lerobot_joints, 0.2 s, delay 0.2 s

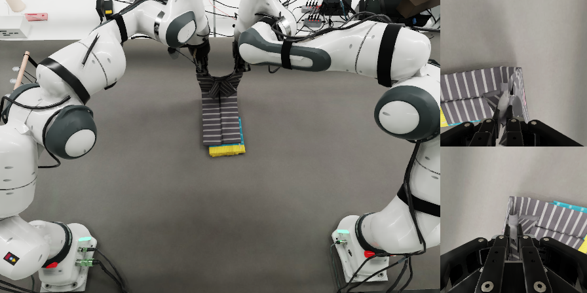R joints 11 36 30 -82 -18 120 119, 607 -100 226, 8 10 -99, -96 -27 -10, 11. L joints -33 47 -8 -59 -1 109 -122, 598 25 220, -3 -12 -99, 99 -11 -2, 11. Camera -66 -7 1043, 39 -2 -92, -3 -100 1
{"right_j1.pos": 11.3, "right_j2.pos": 36.0, "right_j3.pos": 29.6, "right_j4.pos": -82.1, "right_j5.pos": -18.4, "right_j6.pos": 119.7, "right_j7.pos": 118.7, "right_grip.pos": 13, "left_j1.pos": -33.2, "left_j2.pos": 46.8, "left_j3.pos": -7.8, "left_j4.pos": -59.2, "left_j5.pos": -0.9, "left_j6.pos": 108.6, "left_j7.pos": -121.7, "left_grip.pos": 13}

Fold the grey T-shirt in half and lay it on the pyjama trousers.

{"right_j1.pos": 12.3, "right_j2.pos": 33.2, "right_j3.pos": 28.2, "right_j4.pos": -94.3, "right_j5.pos": -20.8, "right_j6.pos": 131.6, "right_j7.pos": 125.7, "right_grip.pos": 0, "left_j1.pos": -35.1, "left_j2.pos": 43.4, "left_j3.pos": -7.3, "left_j4.pos": -71.1, "left_j5.pos": 1.6, "left_j6.pos": 116.9, "left_j7.pos": -122.4, "left_grip.pos": 0}
